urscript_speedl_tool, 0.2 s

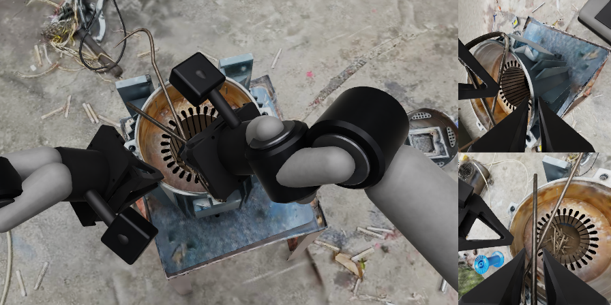R -32 485 139, -58 80 17, 65 32 69, 22. L -88 506 111, 59 80 14, -57 53 -62, 13. Camera 713, 2 96 28, 100 -2 0

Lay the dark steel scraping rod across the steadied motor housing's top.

speedl(in_tool([-0.004, 0.001, -0.004, 0.00, 0.00, 0.00]), a=5) # right
rq_move(188) # right
speedl(in_tool([-0.002, -0.005, -0.010, -0.01, 0.02, 0.04]), a=5) # left
rq_move(255) # left
